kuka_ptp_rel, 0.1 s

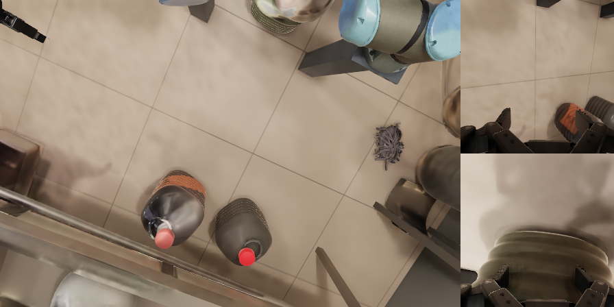R joints 102 16 64 -132 -74 184, 336 -20 100, -64 14 -76, -1 -98 -18, 88. L joints 206 -59 114 -129 -71 -65, -402 621 637, -18 -41 -89, 1 -91 42, 87. Camera -314 85 1531, -18 -14 -97, 43 -90 5

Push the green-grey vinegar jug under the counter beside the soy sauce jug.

R: PTP_REL {A1 0.14, A2 -0.35, A3 0.46, A4 -0.54, A5 0.15, A6 0.15}
L: GRIP(87.1)
